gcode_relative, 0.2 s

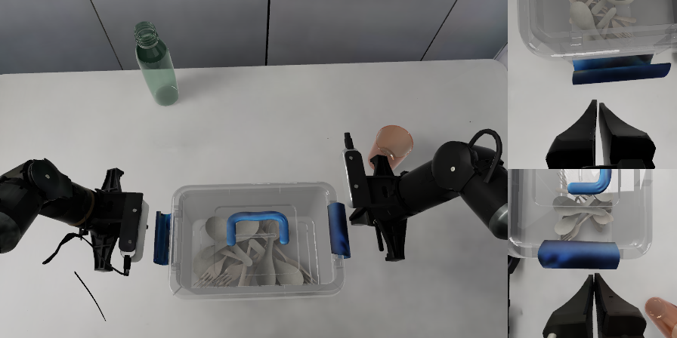R 246 -174 148, 0 39 -92, 100 -2 0, 0. L 257 200 117, 0 -39 -92, -100 1 -1, 0. Camera 45 10 834, 40 -2 -92, -5 -100 0

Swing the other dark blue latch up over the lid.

T2 G91 G1 X-1.1 Y-12.4 Z-0.5 A0.0 B0.2 C0.2 S0.0
